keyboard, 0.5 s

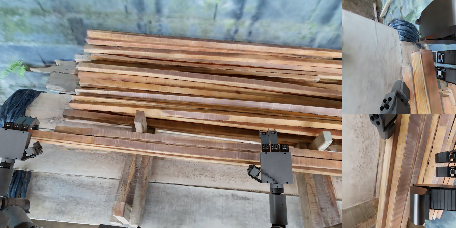R 346 903 356, 5 88 46, -52 42 -75, 101, tips -59 -38 150, -91 -152 147, -67 -173 144, -6 -90 63. L -550 923 445, 4 94 34, -32 -31 89, 41, tips -57 84 127, -63 132 123, -40 156 128, -11 105 32. Camera 1041, 0 86 51, 100 0 0

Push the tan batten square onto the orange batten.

R> w4 thumb 0 1 0
